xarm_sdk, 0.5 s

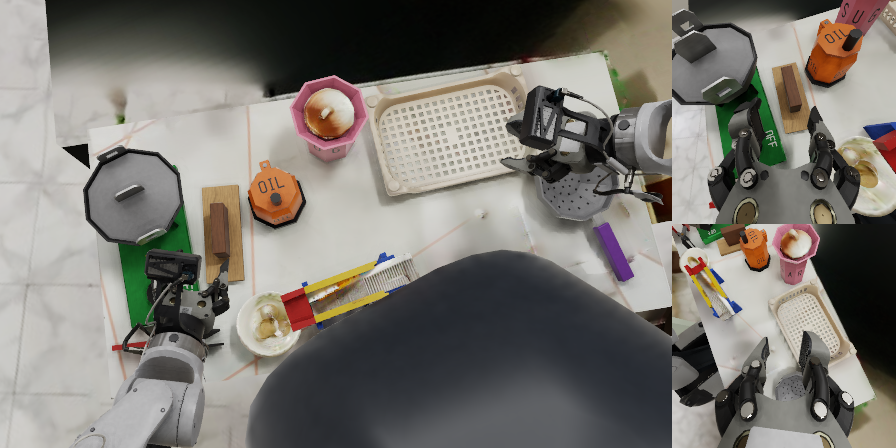R 327 -321 210, 48 57 -67, 77 -64 0, 43. L 395 140 84, 73 -43 -54, -54 -84 -6, 60. Camera 181 19 1011, 19 -9 -98, -44 -90 0
right.set_servo_cartesian([327.2, -321.2, 209.8, 180.0, -48.3, 50.1])
right.set_gripper_position(303)
left.set_servo_cartesian([395.3, 140.0, 84.2, -173.5, -57.2, -38.0])
left.set_gripper_position(422)

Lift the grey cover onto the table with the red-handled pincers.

right.set_servo_cartesian([327.1, -321.2, 209.9, 180.0, -48.2, 50.1])
right.set_gripper_position(310)
left.set_servo_cartesian([361.4, 202.8, 84.0, -172.3, -53.1, -58.9])
left.set_gripper_position(518)
